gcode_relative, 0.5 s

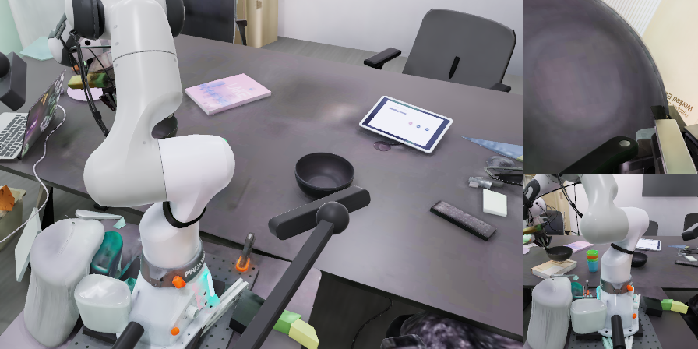R 493 423 150, 0 -27 -96, 11 96 -27, 4. Camera -571 -378 899, 75 26 -61, 33 -95 0

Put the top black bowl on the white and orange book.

G91 G1 X-1.2 Y10.9 Z-9.0 A0.0 B0.0 C0.2 S0.0
